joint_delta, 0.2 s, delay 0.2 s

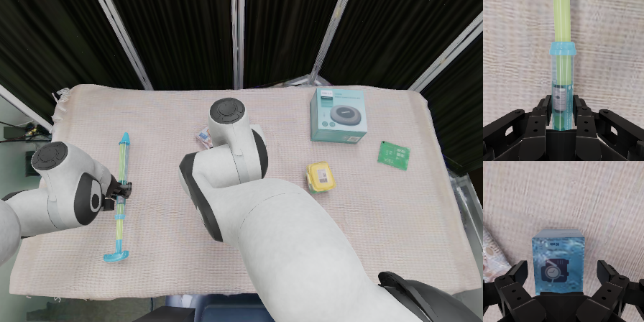R joints 47 27 -18 -114 12 139 47, 533 49 99, 1 0 -100, -94 -34 -1, 85. L joints 29 12 -9 -146 6 158 140, 429 398 53, 0 0 -100, -18 98 0, 25. Camera 254 2 867, 36 3 -93, 7 -100 0

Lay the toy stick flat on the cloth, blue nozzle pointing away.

R497506503515503494498500 L507536506514512521530475
